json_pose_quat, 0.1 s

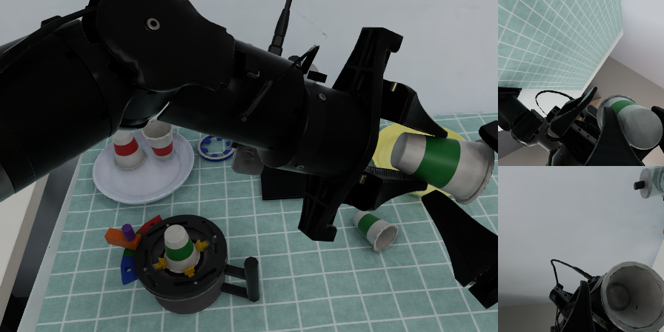R 232 -105 340, 84 53 14, 1 25 -97, 71. L 243 -65 351, 23 -84 -50, 56 -30 77, 34. Camera 17 49 586, 68 4 -73, 1 -100 -4
{"right": {"position": [0.232, -0.105, 0.340], "rotation": [0.696, -0.537, 0.373, -0.297], "gripper": 0.071}, "left": {"position": [0.243, -0.065, 0.351], "rotation": [0.499, 0.805, 0.317, -0.053], "gripper": 0.034}}

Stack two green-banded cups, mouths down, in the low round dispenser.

{"right": {"position": [0.228, -0.109, 0.340], "rotation": [0.695, -0.535, 0.374, -0.300], "gripper": 0.072}, "left": {"gripper": 0.027}}
